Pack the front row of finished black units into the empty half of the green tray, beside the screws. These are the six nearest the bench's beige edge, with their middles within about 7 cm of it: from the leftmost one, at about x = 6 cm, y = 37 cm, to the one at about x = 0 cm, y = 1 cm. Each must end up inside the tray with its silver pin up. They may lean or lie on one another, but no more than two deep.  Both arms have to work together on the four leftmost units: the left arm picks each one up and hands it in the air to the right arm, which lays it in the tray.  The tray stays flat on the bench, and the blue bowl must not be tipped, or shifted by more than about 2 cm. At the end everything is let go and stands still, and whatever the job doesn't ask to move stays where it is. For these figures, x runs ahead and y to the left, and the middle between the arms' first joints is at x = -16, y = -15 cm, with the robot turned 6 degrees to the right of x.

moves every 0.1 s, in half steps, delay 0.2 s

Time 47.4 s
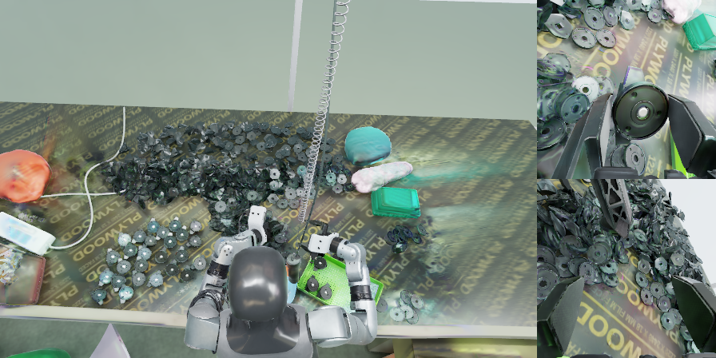C555 R526737368425538554524439576069e563728296 L513743375561551561579455459042e460733315

R493498509 L532492515508504497490
R497496508 L519482509508502497490
R497494506 L518476504508504497490
R499492506 L516474504507504495490
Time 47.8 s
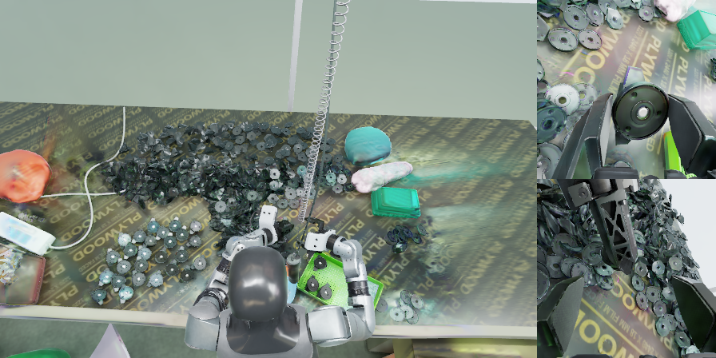C555 R525738369425538554522438575069e563729298 L517746378560551562580456459042e463733317

R499492506 L516474504506504497490
R499492506 L514474504506504497490
R499494504 L514474504508504497490
R500496502 L510482501505502497490
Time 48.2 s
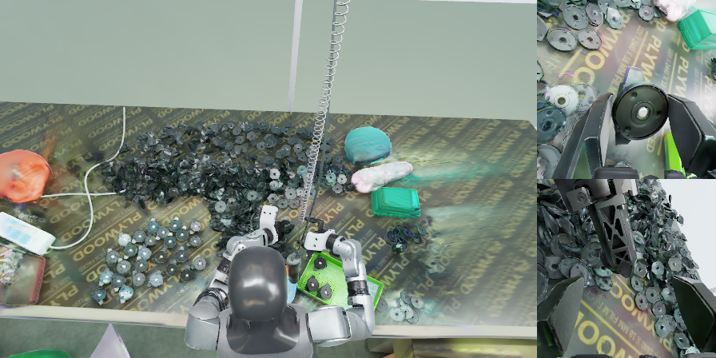C555 R525737370425538554522437575069e562729299 L517745378561550562579456458042e464732317

L508486501
L504490501
L502494500
L502496500
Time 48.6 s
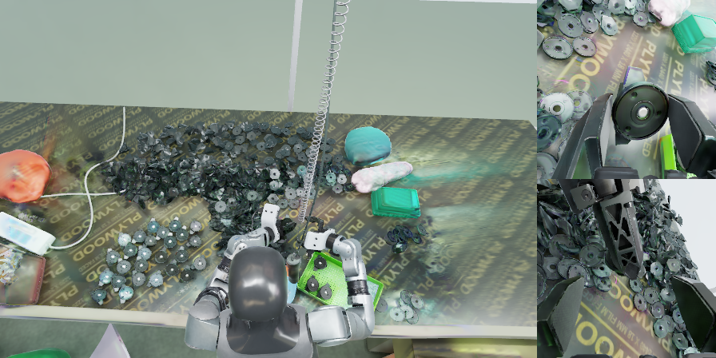C555 R524737370425537554522437574069e562729299 L518743379562549562579456456042e464732318

hold
hold
hold
hold
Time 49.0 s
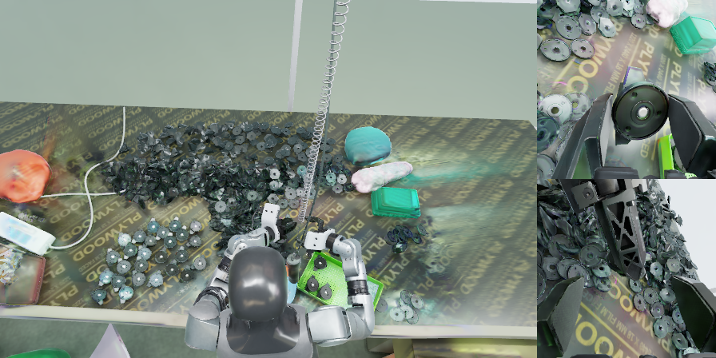C555 R524737370425537554522437574069e562729299 L519742379562548562578456456042e464732318

R497502504500500500509
R493506507502500500509
R477520519501498504506
R462532527501496504500
R451536532
R450538529
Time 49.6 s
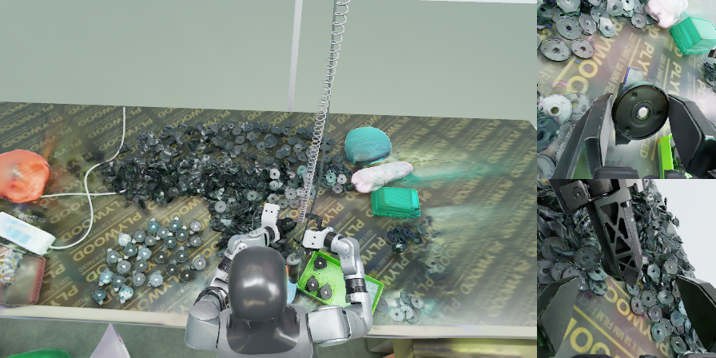C555 R521738374424534555524436573078e560729302 L519742379562548562578456456042e464732318

R456532524
R463528519
R476520511
R483514504
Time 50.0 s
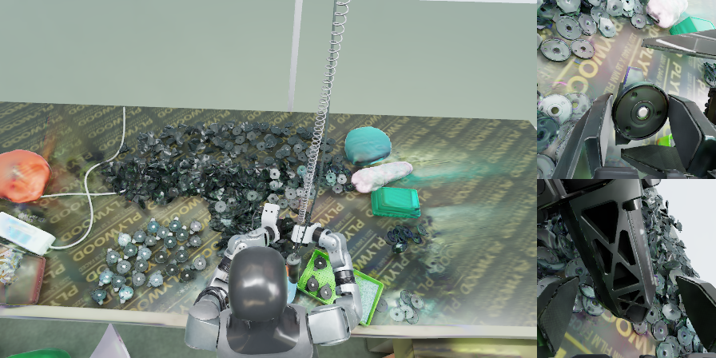C555 R514742378423534555524436573078e556730307 L519742379562548562578456456042e464732318

R492508499
R492504499
R494502499
R494502497
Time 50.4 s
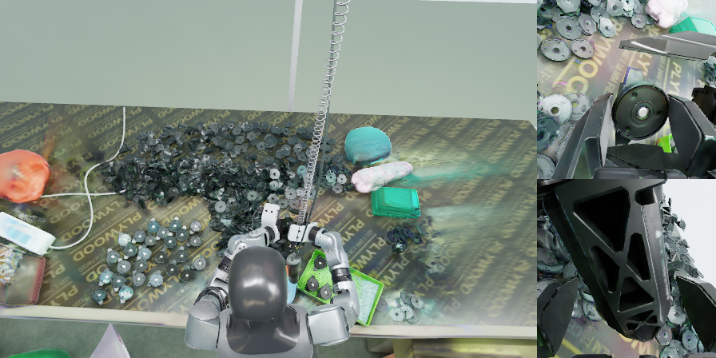C555 R513744380424535555524436574078e554730308 L519742379562548562578456456042e464732318

R494502497
R494502497
R496502497
hold
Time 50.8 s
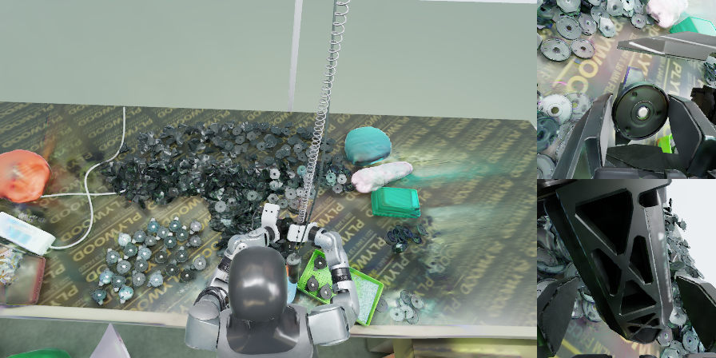C555 R512744379423535554523436574078e554730308 L519742379562548562578456456042e464732318

hold
hold
hold
R500500500498500502460
R500500500498500500460
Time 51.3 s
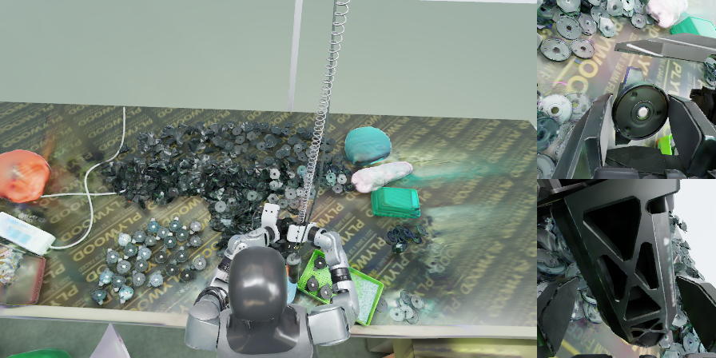C555 R512744379423535554523436574078e554730308 L519742379562548562578456456042e464732318

R500500500500500500460
R500500502500500500460
R500498502500500502460
R500500500500500500460
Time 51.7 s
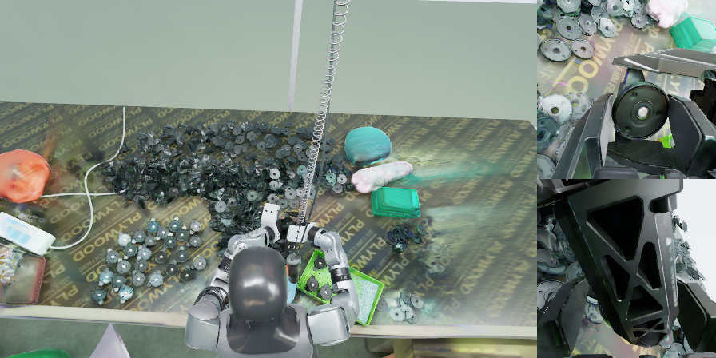C555 R512744379423535554522436574062e554730308 L519742379562548562578456456042e464732318

R502500500
hold
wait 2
L498502500500500500514
L496502501500500500508
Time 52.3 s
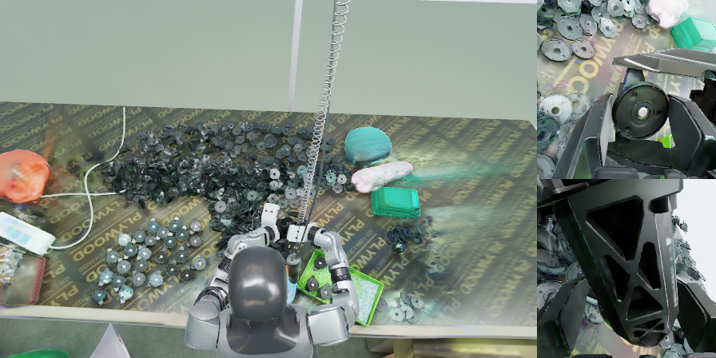C555 R512744379423535553522436574062e554730308 L518742379562548562578456456042e464732318

L490498497500500500506
L485496492
L457480474
L433470459500498502500
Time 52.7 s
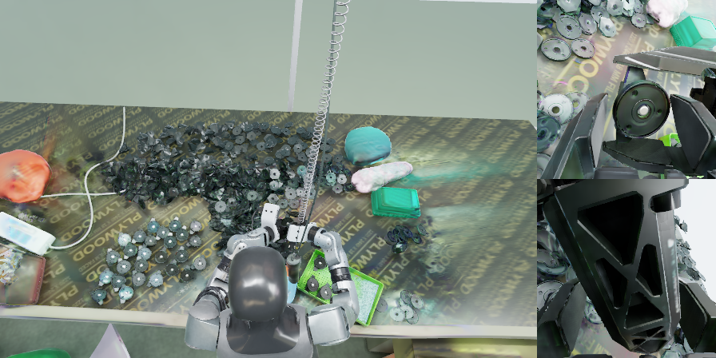C555 R512744379423535553522436574062e554730308 L518742378562548562578456456049e463732317

L389472473501494508500
L360482493502490512500
R502498498498502502490 L337502510500484516500
R507496495 L337510512498482514500
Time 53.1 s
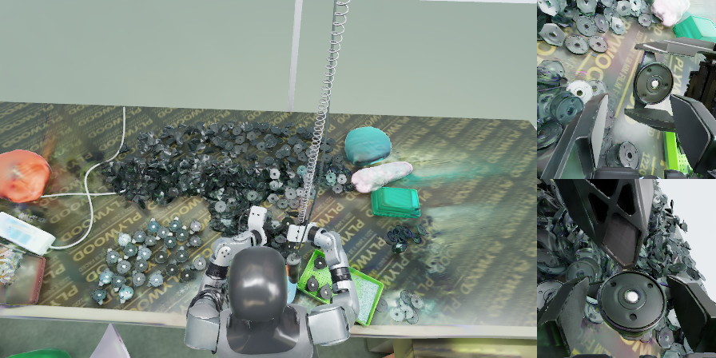C555 R512744379423535553522436574062e554730308 L505738374559550563580458457049e457733314

R525494481494504501490 L336516506496480516500
R539490469490506501490 L333518499494476517500
R563494450484512500490 L330522487489474519500
R577496438482514502490 L329522481489470519500
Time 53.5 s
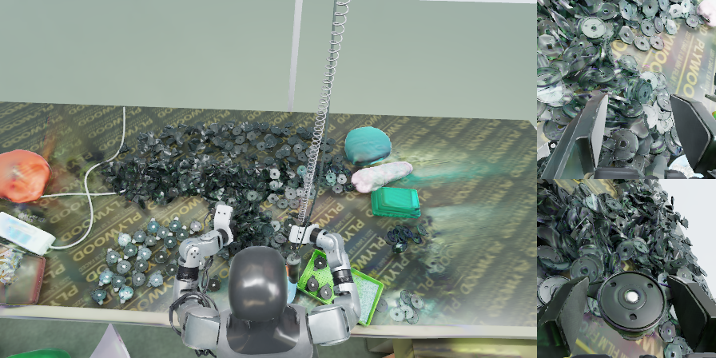C555 R516744376425537554525440576062e557730304 L472741375545558569589469468049e439729309

R589504427478516501490 L331522467485470518500
R591508424477516503490 L332522457483468520500
R589518425477518503490 L334520443481468520500
R587526427477518503490 L338518433479468519500e449446430
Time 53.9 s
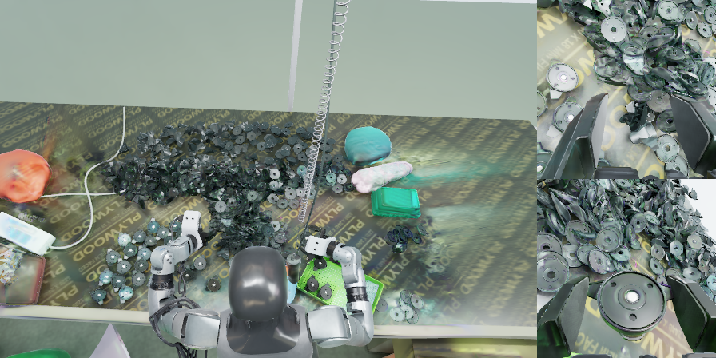C555 R531747363430545555532451581062e563729292 L445745370527568568596478485049e428723300

R575532440482516502490 L341516422479468519500e455440429
R566536448484512500490 L348512417479470519500
R547538464488510500490 L359512410480472515500
R532538474490508501490 L353508405479472519500
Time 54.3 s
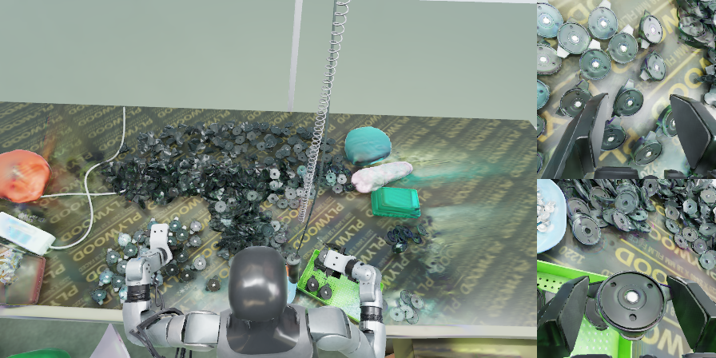C555 R544753352435552555541463583062e565727281 L419751355508580559599487504049e421715289

R516526486494506501490 L362512398479476519500
R509520491494504499490 L369514397481480520500
R505514493 L387522408483484518500
R503512492 L402528420488486516500
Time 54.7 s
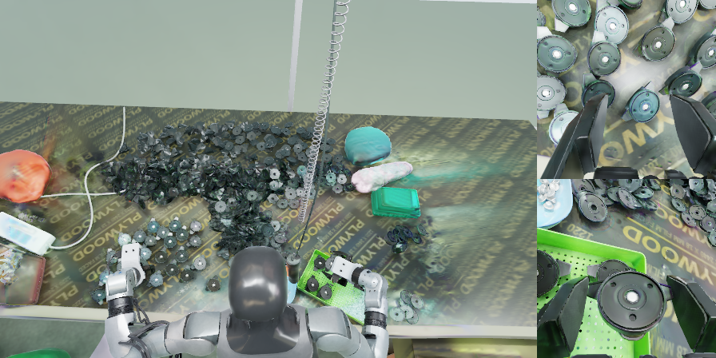C555 R548757350436553556544466583062e565727279 L398756336495589545598496519049e418708280

R503508494 L430532448492490513500
R503508494 L452540465492494511500
R503508494 L471532476493496507500
R503508494 L478518485493498507500
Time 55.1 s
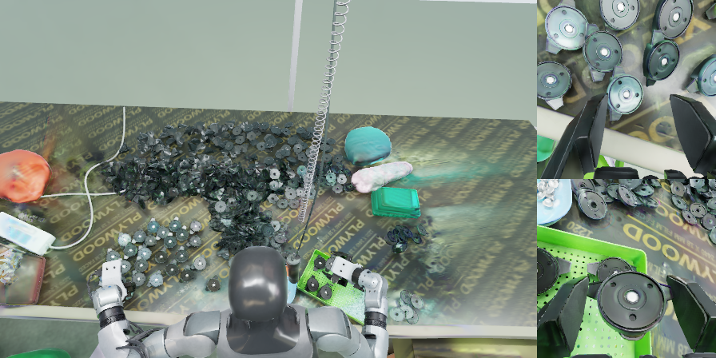C555 R548757350436554556544466583062e565727279 L387761328488590542597502524049e418707277

R501508494 L482504485495498507500
R501504496 L484500488495498505500
L484496488497498506500
L483494490497498506500
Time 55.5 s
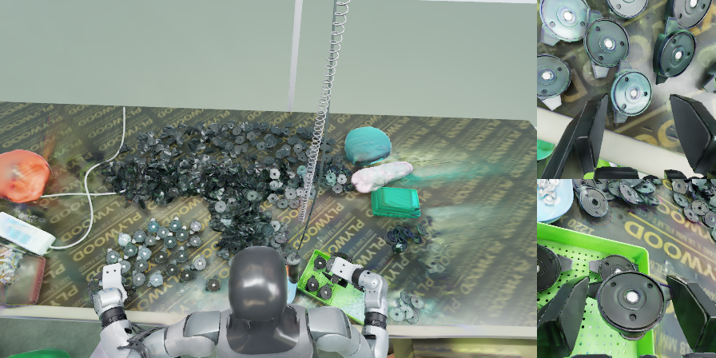C555 R548758349437554555544467583062e565727279 L386765327487591541597502524049e419708277

L483494490497498508500
L483494490495498505500
L487494492497498506500
L491498493
L496498497
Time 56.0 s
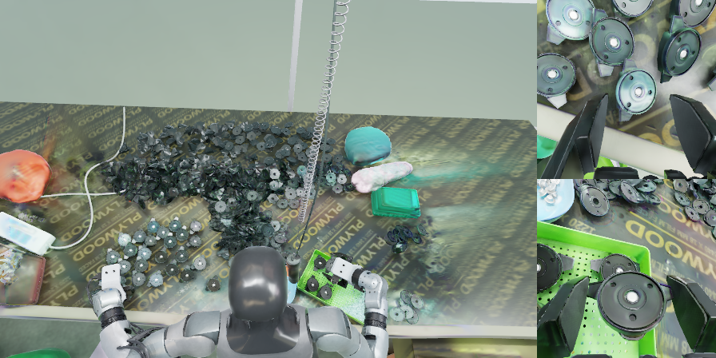C555 R548758349437555555544467583062e565727278 L385765326486591540597504525049e419708277

hold
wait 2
R500506502 L502504500500500500506
R499512504 L504510501500500500506
R499526506 L505524505
